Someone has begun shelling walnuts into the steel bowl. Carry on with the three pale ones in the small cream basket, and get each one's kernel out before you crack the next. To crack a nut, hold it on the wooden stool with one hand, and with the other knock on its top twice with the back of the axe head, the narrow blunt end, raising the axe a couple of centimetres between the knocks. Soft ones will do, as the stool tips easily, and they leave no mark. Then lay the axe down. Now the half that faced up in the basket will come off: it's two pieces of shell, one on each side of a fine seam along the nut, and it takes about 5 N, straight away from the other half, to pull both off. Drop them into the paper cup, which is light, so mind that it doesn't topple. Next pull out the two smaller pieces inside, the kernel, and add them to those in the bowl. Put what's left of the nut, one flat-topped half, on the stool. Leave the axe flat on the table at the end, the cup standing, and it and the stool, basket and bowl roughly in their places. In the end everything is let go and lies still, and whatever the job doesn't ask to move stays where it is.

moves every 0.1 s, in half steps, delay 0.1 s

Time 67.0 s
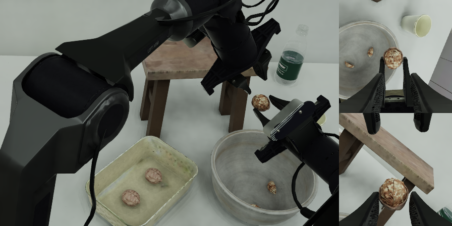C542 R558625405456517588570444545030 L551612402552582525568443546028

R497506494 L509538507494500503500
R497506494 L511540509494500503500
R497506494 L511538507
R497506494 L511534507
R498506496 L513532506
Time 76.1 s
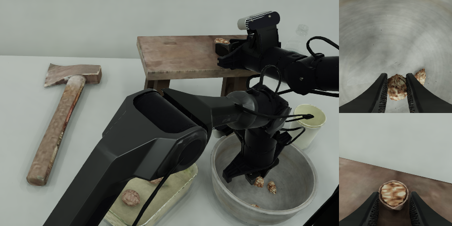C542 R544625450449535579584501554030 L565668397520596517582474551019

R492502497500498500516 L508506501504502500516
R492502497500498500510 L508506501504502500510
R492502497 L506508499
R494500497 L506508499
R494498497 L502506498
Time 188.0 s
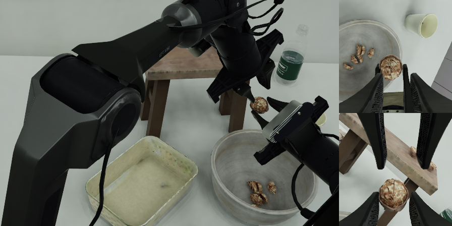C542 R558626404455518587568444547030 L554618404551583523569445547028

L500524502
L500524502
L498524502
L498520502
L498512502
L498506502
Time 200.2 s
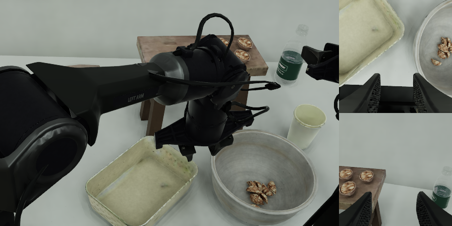C542 R583608429464523590593501536045 L528632378510595528595482525033

L480492498
L482494498
L484496498
L488496499
L492498499
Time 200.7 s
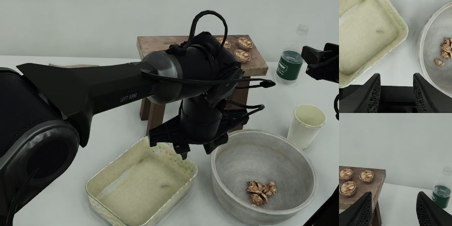C542 R583608429464523590593501536045 L526631378509596528595484525033

hold
hold
hold
hold
hold
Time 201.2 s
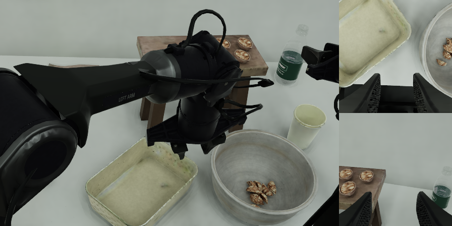C542 R583608429464523590593501536045 L525631378508596528595484526033

hold
hold
hold
hold
hold
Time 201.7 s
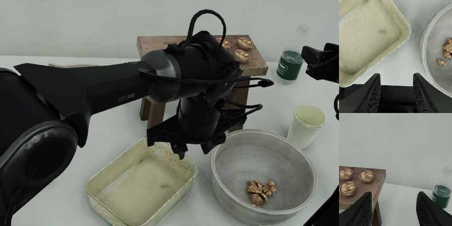C542 R583608429464523590593501536045 L525631378508596528595484526033

hold
hold
hold
hold
hold
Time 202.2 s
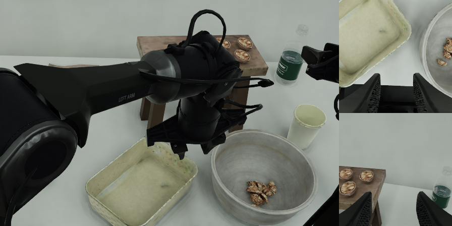C542 R583608429464523590593501536045 L525631378508596528595484526033

done
